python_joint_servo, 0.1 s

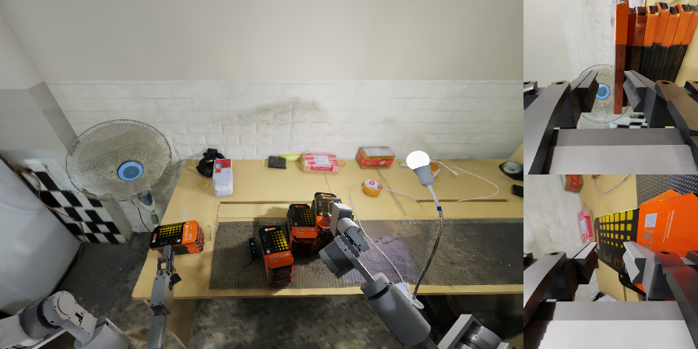R joints 113 -98 -103 -88 149 -69 -43, 676 -270 245, 78 -12 -61, -60 13 -79, 33. L joints 61 84 38 -49 21 107 -73, 566 353 126, 99 17 1, 1 -4 -100, 33. Torso joints 147. Base. Camera 103 0 920, 76 0 -65, 0 -100 0
right.servo_j([1.977, -1.716, -1.804, -1.535, 2.597, -1.208, -0.744])
right.gripper.move(0.033)
left.servo_j([1.059, 1.472, 0.667, -0.860, 0.363, 1.861, -1.282])
left.gripper.move(0.033)
torso.move(0.147)
base.move(0.000, 0.000, 0.000)

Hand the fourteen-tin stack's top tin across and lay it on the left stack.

right.servo_j([1.975, -1.718, -1.804, -1.539, 2.597, -1.212, -0.746])
right.gripper.move(0.034)
left.servo_j([1.043, 1.454, 0.660, -0.913, 0.374, 1.886, -1.265])
left.gripper.move(0.034)
